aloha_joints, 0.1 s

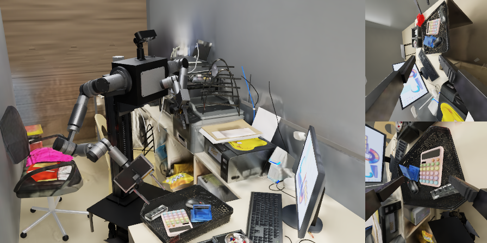R joints 110 -47 -79 -81 63 77 30, 483 -503 164, 61 28 -74, -47 -63 -62, 84. L joints -107 -122 165 -106 21 95 55, 392 -122 354, 59 -55 -59, -52 29 -80, 44. Camera 1286 -1482 964, -52 78 -34, 83 56 0
[-1.865, -2.135, 2.882, -1.844, 0.372, 1.652, 0.954, 0.48, 1.928, -0.825, -1.384, -1.419, 1.095, 1.348, 0.532, 0.92]

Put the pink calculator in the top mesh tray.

[-1.867, -2.138, 2.877, -1.835, 0.368, 1.657, 0.955, 0.48, 1.937, -0.763, -1.343, -1.496, 1.136, 1.445, 0.596, 0.92]
